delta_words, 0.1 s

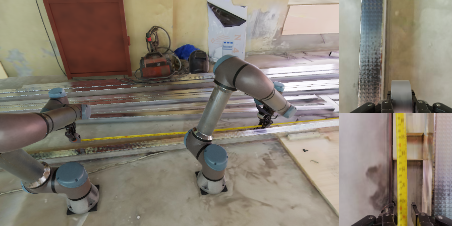R 621 949 1057, -4 100 0, 15 0 -99, 30. L -562 883 887, 0 100 0, -17 0 99, 28. Camera 1003, 0 62 78, 100 0 0

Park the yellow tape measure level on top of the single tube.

R left 1 down 2 away 2 close 1 L tipaway 0 close 28
